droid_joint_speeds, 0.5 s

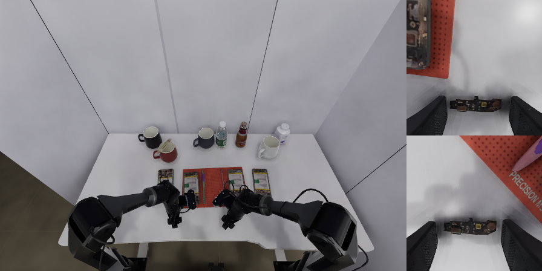R joints 47 94 -45 -1 37 -1, 192 -88 15, 7 11 -99, 75 -66 -1, 58. L joints -40 94 -45 3 45 35, 199 145 13, 0 0 -100, -98 -20 0, 57. Camera -87 7 853, 66 3 -75, 2 -100 -2

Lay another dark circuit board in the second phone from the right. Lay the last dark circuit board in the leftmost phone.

[0.00, 0.00, -0.01, 0.00, 0.01, 0.00, 0.56, 0.00, 0.00, -0.01, -0.01, 0.02, 0.01, 0.56]
